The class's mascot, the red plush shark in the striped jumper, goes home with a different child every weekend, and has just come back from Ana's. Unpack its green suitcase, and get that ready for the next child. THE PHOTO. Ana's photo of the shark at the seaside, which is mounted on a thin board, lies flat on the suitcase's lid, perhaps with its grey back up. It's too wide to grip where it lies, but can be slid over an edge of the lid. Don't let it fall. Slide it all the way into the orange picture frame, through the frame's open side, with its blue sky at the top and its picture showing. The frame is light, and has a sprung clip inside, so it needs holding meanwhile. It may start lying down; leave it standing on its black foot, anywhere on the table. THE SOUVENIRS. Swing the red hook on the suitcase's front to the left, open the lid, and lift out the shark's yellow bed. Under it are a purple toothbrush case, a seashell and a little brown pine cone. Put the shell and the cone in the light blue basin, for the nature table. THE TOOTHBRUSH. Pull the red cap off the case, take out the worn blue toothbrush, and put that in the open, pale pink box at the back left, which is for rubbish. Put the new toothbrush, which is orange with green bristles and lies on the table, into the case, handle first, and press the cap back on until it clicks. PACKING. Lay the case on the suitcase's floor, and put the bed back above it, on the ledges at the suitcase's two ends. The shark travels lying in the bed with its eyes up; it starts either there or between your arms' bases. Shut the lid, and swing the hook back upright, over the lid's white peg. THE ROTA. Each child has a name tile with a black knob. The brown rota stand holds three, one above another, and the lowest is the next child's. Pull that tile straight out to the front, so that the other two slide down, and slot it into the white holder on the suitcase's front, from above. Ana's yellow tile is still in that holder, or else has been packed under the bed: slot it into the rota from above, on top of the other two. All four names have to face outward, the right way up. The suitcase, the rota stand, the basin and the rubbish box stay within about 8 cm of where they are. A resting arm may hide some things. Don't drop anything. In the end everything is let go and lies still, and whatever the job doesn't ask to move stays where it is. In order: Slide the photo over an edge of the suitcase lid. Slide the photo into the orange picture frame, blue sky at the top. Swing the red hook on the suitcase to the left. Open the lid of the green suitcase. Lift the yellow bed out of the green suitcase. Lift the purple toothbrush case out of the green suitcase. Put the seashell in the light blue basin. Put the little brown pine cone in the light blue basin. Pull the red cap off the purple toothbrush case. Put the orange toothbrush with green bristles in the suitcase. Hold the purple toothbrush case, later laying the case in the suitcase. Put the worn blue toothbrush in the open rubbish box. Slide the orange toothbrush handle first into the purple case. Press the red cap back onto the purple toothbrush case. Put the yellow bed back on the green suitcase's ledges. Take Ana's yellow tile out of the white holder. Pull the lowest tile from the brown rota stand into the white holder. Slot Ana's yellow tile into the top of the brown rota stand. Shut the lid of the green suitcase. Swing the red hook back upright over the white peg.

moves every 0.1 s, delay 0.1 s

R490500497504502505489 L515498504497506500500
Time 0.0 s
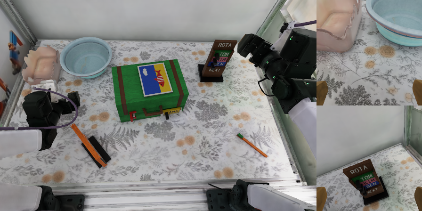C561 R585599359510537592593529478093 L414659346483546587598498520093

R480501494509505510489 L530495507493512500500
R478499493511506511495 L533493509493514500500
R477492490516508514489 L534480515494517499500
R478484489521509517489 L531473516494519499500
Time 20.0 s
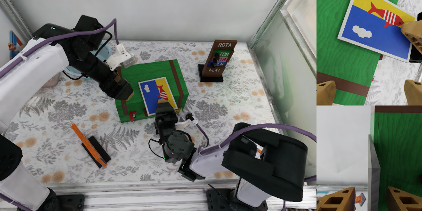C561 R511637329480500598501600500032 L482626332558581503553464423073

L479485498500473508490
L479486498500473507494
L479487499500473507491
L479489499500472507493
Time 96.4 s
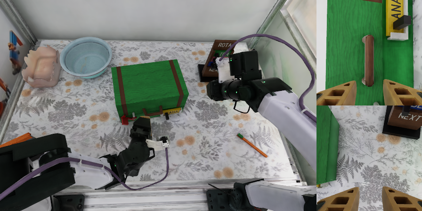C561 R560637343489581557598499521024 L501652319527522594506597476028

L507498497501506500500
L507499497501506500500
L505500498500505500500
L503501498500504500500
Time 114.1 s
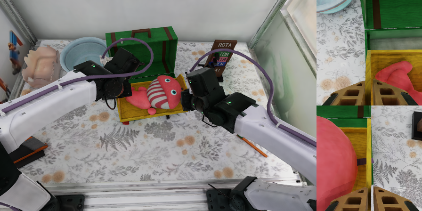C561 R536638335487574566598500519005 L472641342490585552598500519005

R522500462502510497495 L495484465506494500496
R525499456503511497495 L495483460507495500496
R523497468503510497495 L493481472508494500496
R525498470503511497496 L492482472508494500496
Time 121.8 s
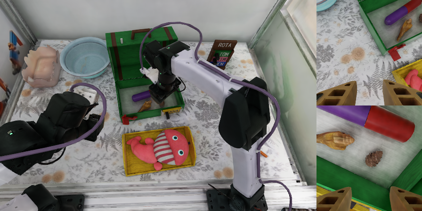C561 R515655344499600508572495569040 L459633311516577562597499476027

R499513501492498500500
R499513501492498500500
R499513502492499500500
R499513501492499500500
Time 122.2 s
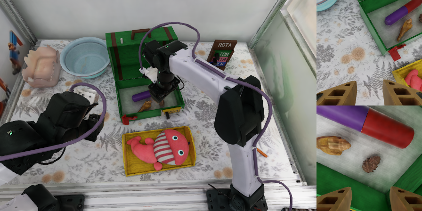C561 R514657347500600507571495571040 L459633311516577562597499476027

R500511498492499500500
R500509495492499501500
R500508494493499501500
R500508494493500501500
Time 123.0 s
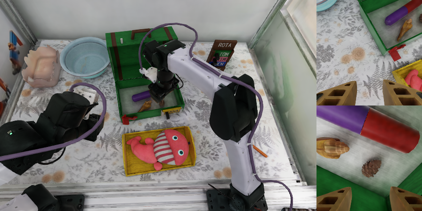C561 R514660347500600502570499571040 L459633311516577562597499477027

hold
hold
hold
hold
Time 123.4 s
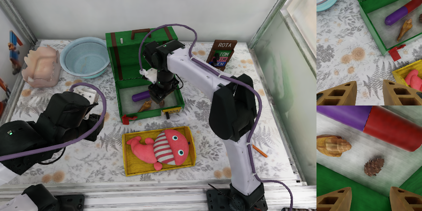C561 R514660346500600500570500571040 L459633311516577562597499477027

hold
R500510504501502501500
R499519507502504501500
R499526509502506501500
R499528508502506501500
R499527506502505501500
R499523505502504501500
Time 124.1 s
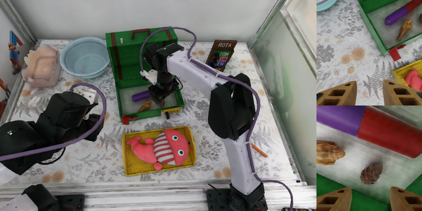C561 R515665347500600500572500569040 L459633311516577562597499477027

R499521505502504501500
R499520505502504501500
R499519503501503501500
R500518501501502500500
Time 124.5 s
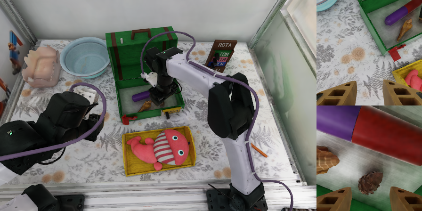C561 R515668348499600501573500568040 L459633311516577562597499477027

R500517500500500500500
R501518498
R501516499
R501513499
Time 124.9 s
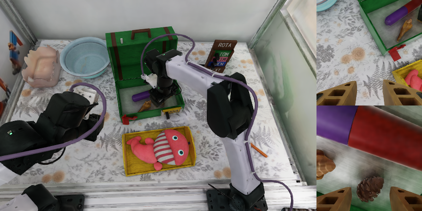C561 R515671348500600500573500568040 L459633311516577562597499477027

R500510501
R500509501
R500509500
R500510500
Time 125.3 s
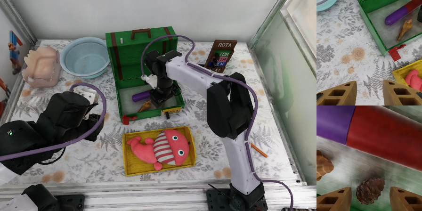C561 R515672348500600500573500568040 L459633311516577562597499477027

R500507500
R499504502
R499502501
hold
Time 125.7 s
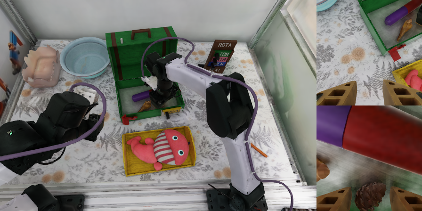C561 R515674348499600501573500568040 L459633311516577562597499477027

hold
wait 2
R501475496499498499500
R502451493499497499500
R496440499503492501500
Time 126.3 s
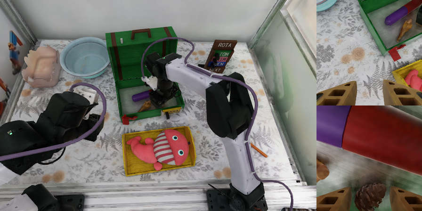C561 R515673347500600500573500568040 L459633311516577562597499477027

R490436504506488504500
R487450503507482504500
R485462501507478504500
R482473499506474503500
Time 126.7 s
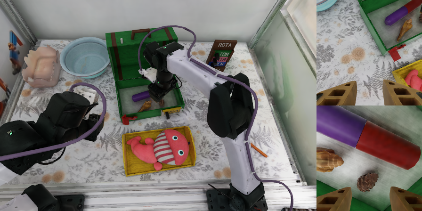C561 R513664351497600503566499575040 L459633311516577562597499477027

R479477498506472503500
R477478501507471503500
R477481503507471504500
R476482505508471504500
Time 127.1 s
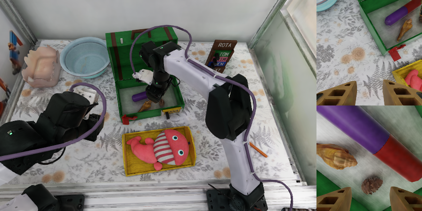C561 R509662350495600505545498589040 L459633311516577562597499477027

R474484506509471505500
R473485507509471505500
R471486508510471505500
R470487509510471506500
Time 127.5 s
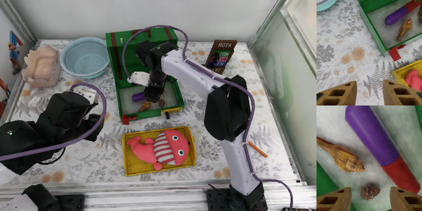C561 R505661350491599507521495598040 L459633311516577562597499477027

R470489508510471506500
R470490508510471506500
R470490508510471506500
R470490508510472506500
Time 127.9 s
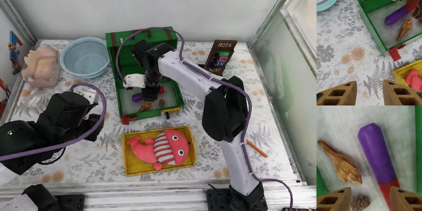C561 R499661351486599509495490599040 L459633311516577562597499477027

R472490507509475506500
R474490506508478505500
R478489505507484505500
R482491505506488504500
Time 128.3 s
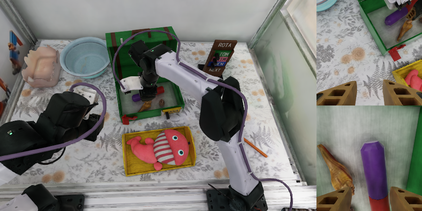C561 R495662352481598510474485596040 L459633311516577562597499477027

R484494503504490504500
R486497503503491503500
R486499502503491503500
R487496503503493503500
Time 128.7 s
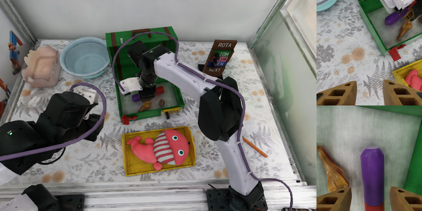C561 R493663352480598509467484593040 L459633311516577562597499477027

R487491503504495503500
R488490503503497503500
R488490503503497503500
R488490503503497503500
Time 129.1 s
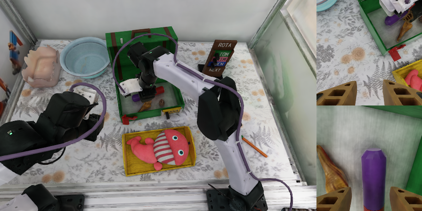C561 R493664352480598509464484592040 L459633311516577562597499477027

R488490502503498503500
R490491501502498503500
R493494500
R497496501
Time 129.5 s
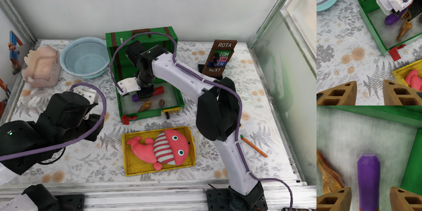C561 R491662352478597510462482591040 L459633311516577562597499477027

R499498501
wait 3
R500509501
R499516501500501500500
R499522501
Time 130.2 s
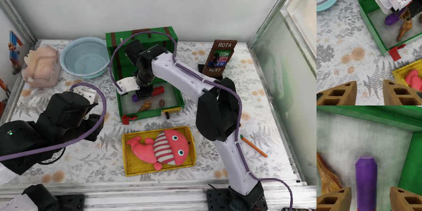C561 R490661353476597511462480591040 L459633311516577562597499477027

R501527498499502499500
R502527497498502498500
R502524497498502498500
R501517498498502498500
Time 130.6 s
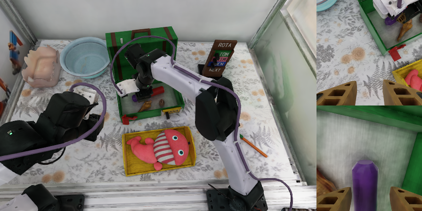C561 R489666353476596512462480590040 L459633311516577562597499477027

R501516497
R500516497499501499500
R498516498
R498516498499500499500
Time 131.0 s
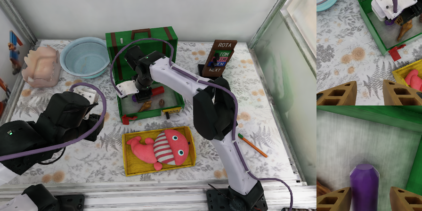C561 R488668354476596512462480590040 L459633311516577562597499477027

R500515497
R501514496
R501510497
R502506497
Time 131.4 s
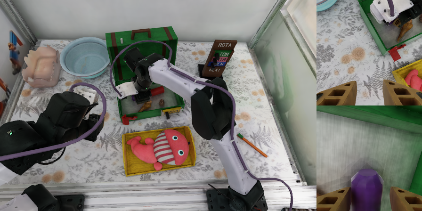C561 R488671354476596511462480590040 L459633311516577562597499477027

R502506497
R501506497
R502506497
R502506497
R502506497
R502505498
R502503499
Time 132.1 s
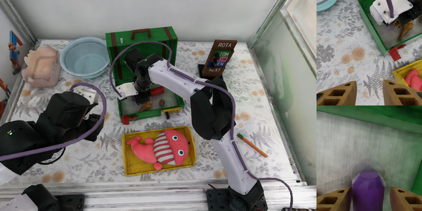C561 R488671353476597511462480590040 L459633311516577562597499477027

R502502499
hold
hold
hold
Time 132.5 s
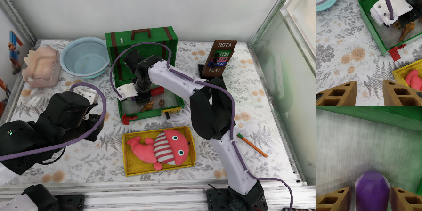C561 R488673353477597510462481590040 L459633311516577562597499477027

hold
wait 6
R500499501501500500460 L513497508501507499500
R500499501501500500460 L526494515502515498500
R500499501501500500468 L529493516502516497500
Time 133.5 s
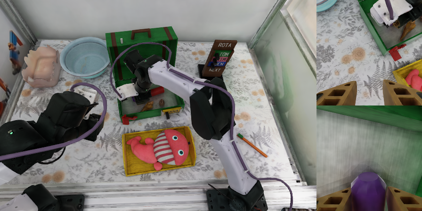C561 R488673353477597510462481591033 L459633312516577561597500475027

R504485499501500500468 L530493516502516495500
R508470497501500500468 L528494514502516494500
R511456495 L527495514502516495500
R512452495 L524496512502514495500
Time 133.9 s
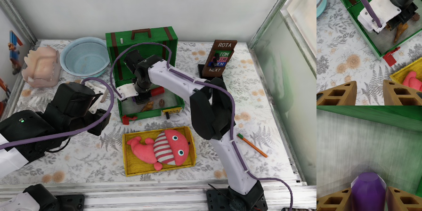C561 R488672353477597510462482591033 L464634316522578558593501464027

R516440494502501504490 L527496514502516494506
R519431495504503507490 L530496517502518494506
R517437496504503507490 L528495515502515494500
R526447490502504506490 L528495513502515494500
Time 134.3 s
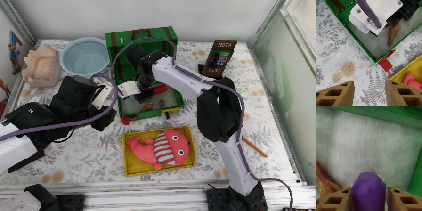C561 R491663351477597511463481591033 L468635320528579554588501453033

R532460484499505505490 L526495512502515494500
R539467477496506504490 L526496514502515494500
R529467484498505505490 L523497512502513494500
R528463485499504506490 L524497511502513494500
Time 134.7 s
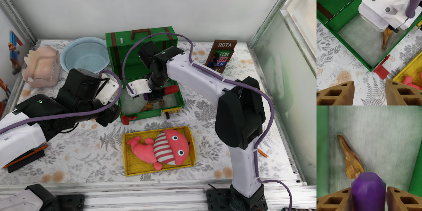C561 R502657346478597509468484593033 L472636323533579551583500445033

R529463481499504506490 L524496512502514494500
R535464476498504506490 L526497514502515494500
R528465481499503506490 L523497511502513494500
R529465481498503506490 L523497510502513493506
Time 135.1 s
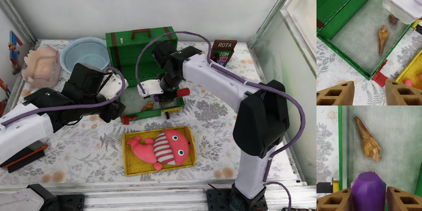C561 R512652342476597508473485595033 L475638326538580547578500437033

R530467478497502505490 L524497511502514493506
R536469471496502505490 L525498514502514493500
R531471474497501504490 L523498511502513494500
R531469474497501505490 L522499510502513494500
